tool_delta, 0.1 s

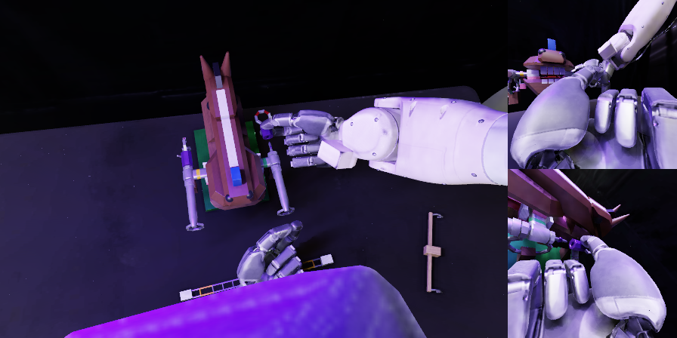R 21 646 383, -100 -1 7, 1 -100 -3, 16, tips -45 -80 192, -43 -106 197, -27 -77 97, -7 -80 92, 12 -87 82. L 59 653 207, 32 -77 55, 84 50 20, 0, tips -40 88 182, -40 99 188, -27 81 96, -7 82 90, 12 88 79. Camera 798, 0 91 42, 100 0 0

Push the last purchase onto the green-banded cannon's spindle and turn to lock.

R500500500500500500484t500500500i500500500 L496500502500500500500t500500500i500500500m500500500
